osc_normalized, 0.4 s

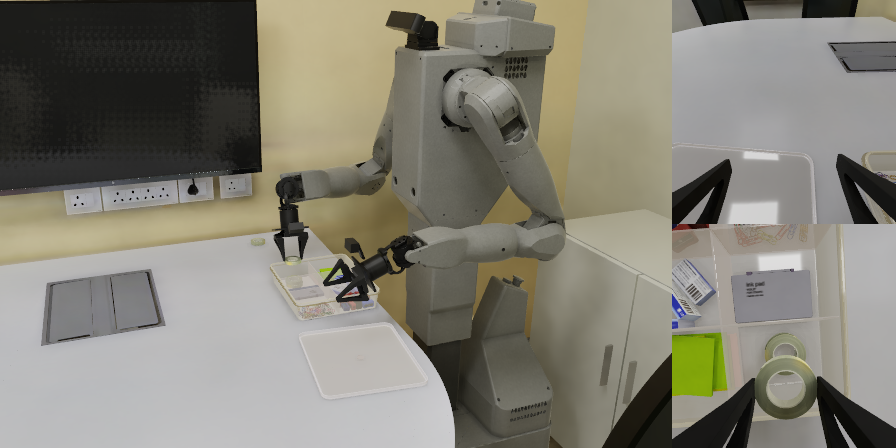R 439 -131 89, 4 35 -93, 100 -8 1, 51. L 441 241 145, 93 0 -37, 0 -100 0, 90. Camera 973 1693 888, -33 -88 -34, -94 35 0

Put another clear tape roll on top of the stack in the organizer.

[-0.014, 0.095, -0.101, 0.019, 0.029, 0.049, 0.16, 0.000, 0.000, 0.000, 0.000, 0.000, 0.000, -0.99]
